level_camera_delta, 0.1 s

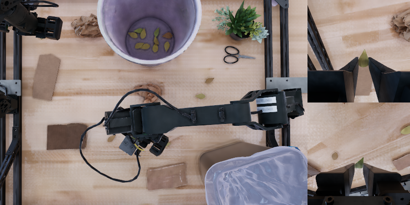R -54 781 -97, -24 89 -39, 84 -2 -54, 15. L -350 778 231, 0 100 -6, 99 -1 -15, 16. Camera 856, 1 100 2, 100 -1 0

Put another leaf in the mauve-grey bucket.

R501456504502511505485 L500458499507505493484
